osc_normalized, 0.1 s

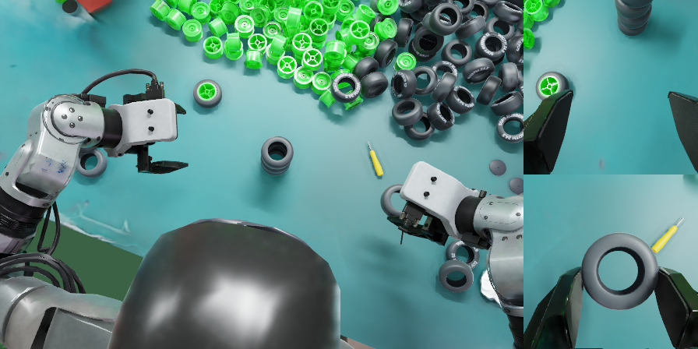R 222 -179 105, 17 52 -84, 94 -33 -1, 46. L 252 150 124, 23 -62 -75, -97 -23 -11, 71. Camera 96 2 722, 21 4 -98, 19 -98 0

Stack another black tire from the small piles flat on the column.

[0.004, 0.032, 0.007, -0.002, 0.008, 0.012, 0.13, -0.003, 0.040, -0.007, 0.053, 0.004, -0.001, -0.76]
